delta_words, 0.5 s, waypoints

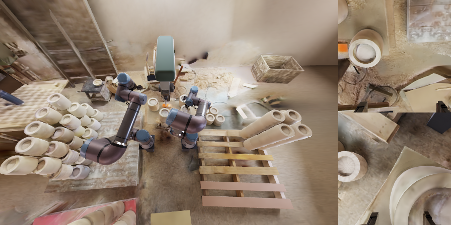R 243 1084 717, 0 100 0, -86 0 -51, 60. L -314 784 719, -3 88 48, -100 -2 -2, 88. Camera 1534, 0 86 51, 100 0 0

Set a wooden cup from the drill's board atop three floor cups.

R right 2 down 5 near 1 tipaway 0 close 1
